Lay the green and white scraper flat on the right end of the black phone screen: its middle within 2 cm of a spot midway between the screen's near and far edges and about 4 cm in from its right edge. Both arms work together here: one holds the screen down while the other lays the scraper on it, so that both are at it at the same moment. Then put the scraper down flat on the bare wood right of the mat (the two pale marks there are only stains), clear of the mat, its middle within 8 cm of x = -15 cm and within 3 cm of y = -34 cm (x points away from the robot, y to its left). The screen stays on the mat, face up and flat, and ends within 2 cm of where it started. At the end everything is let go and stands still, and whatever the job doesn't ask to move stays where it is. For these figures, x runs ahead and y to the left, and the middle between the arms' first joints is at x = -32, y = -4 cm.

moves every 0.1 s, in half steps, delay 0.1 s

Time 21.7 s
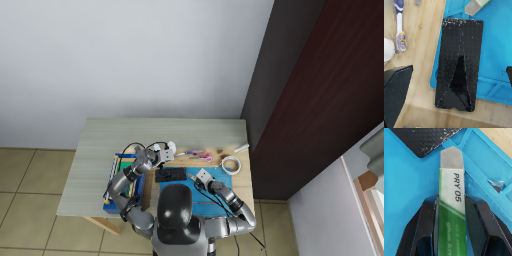C557 R504779355438562547562502579021e556756302 L469754364551585514517506402081e422724329

R502506496
R501504498
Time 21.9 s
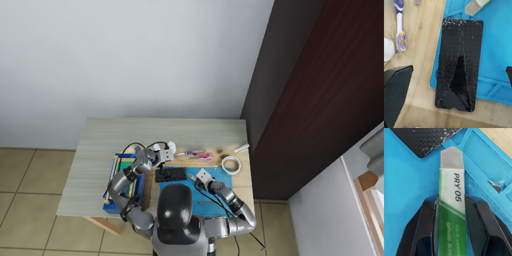C557 R504779355437562547562502579021e556756302 L469754364551585514517506402081e422724329

R501504498
R501504498
hold
hold
R501504498
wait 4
R501490498
R501476498
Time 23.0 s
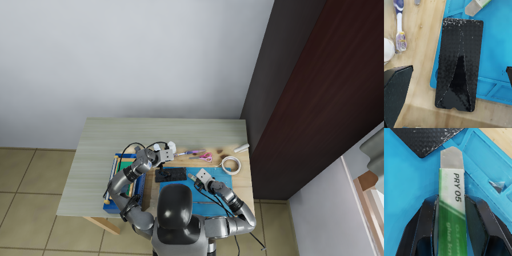C557 R503779355437562547561502579021e556755302 L469754364551585514517506402081e422724329

R510454496500504500490
R516432498504508502490
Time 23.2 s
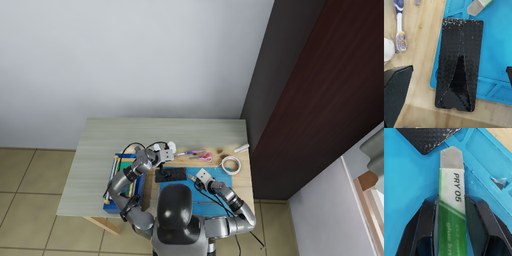C557 R504779354439565545561504579021e556755303 L469754364551585514517506402081e422724329

R537434494507516503490
R560452486507524503490
